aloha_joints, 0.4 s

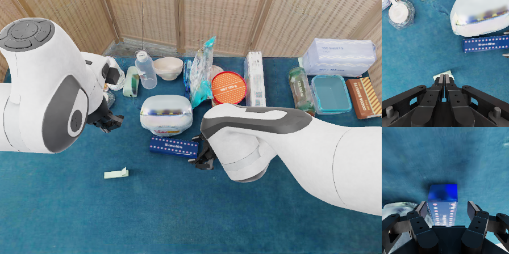R joints -22 32 44 -135 61 164 6, 465 14 46, 3 62 -79, -100 6 1, 64. L joints 15 -15 -17 -142 -6 128 -34, 444 238 249, 0 0 -100, -15 -99 0, 1. Camera 237 9 835, 36 3 -93, 10 -99 1
[0.266, -0.256, -0.292, -2.479, -0.097, 2.233, -0.592, 0.01, -0.379, 0.557, 0.773, -2.349, 1.062, 2.858, 0.105, 0.76]

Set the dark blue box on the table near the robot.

[0.266, -0.256, -0.292, -2.479, -0.096, 2.233, -0.592, 0.00, -0.360, 0.615, 0.773, -2.322, 1.074, 2.903, 0.085, 0.76]
